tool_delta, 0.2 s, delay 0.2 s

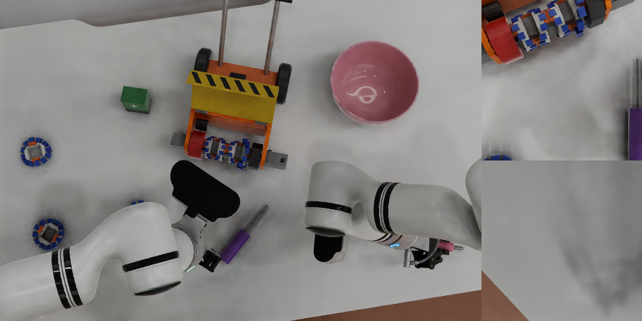R 325 937 104, 67 74 -8, 13 -2 99, 13. L -66 910 98, 8 99 13, 82 1 -58, 35. Camera 975, 0 97 25, 100 0 0

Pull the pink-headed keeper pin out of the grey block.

R507497513499497497487 L500500500500500500499
